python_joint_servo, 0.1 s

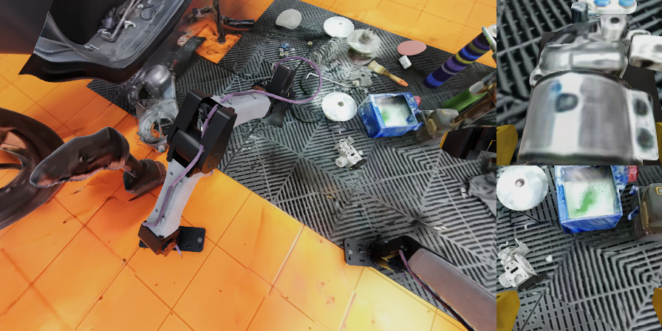R joints -28 65 65 -57 -18 -25, 269 -399 236, 60 3 -80, 3 -100 -1, 93. L joints -33 145 108 -6 -18 -15, 558 3 24, 75 -13 -65, -18 -98 -2, 93. Camera 75 63 574, 30 5 -95, 7 -100 -3
right.servo_j([-0.496, 1.134, 1.126, -0.986, -0.314, -0.430])
right.gripper.move(0.093)
left.servo_j([-0.583, 2.530, 1.881, -0.105, -0.313, -0.257])
left.gripper.move(0.093)

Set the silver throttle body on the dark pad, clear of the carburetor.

right.gripper.move(0.094)
left.servo_j([-0.600, 2.362, 1.790, -0.120, -0.334, -0.246])
left.gripper.move(0.094)
